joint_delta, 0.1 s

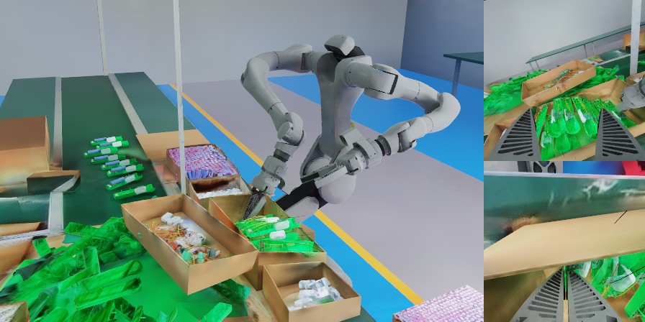R joints 7 15 -123 -97 -21 -39 61, 451 220 28, 56 13 -82, -1 99 15, 3. L joints 158 -5 -54 -157 -26 12 -31, 312 410 226, 94 -3 -35, -13 -95 -28, 119. Camera 1006 1684 818, -32 -88 -34, -94 34 0

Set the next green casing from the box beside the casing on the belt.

R504498501495502499500497
